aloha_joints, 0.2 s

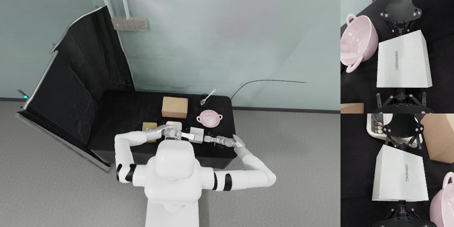R joints 30 70 -63 -89 12 -17 24, 410 -234 33, 40 65 -64, 88 -7 47, 0. L joints -57 21 93 -84 -13 23 -16, 424 -106 37, 32 -64 -69, -87 8 -48, 0. Camera -150 8 1377, 49 3 -87, 9 -100 1
[-0.990, 0.375, 1.618, -1.467, -0.218, 0.402, -0.283, 0.00, 0.518, 1.224, -1.096, -1.555, 0.206, -0.303, 0.421, 0.00]

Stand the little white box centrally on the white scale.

[-0.993, 0.371, 1.616, -1.476, -0.221, 0.412, -0.288, 0.00, 0.523, 1.230, -1.093, -1.578, 0.212, -0.293, 0.424, 0.00]
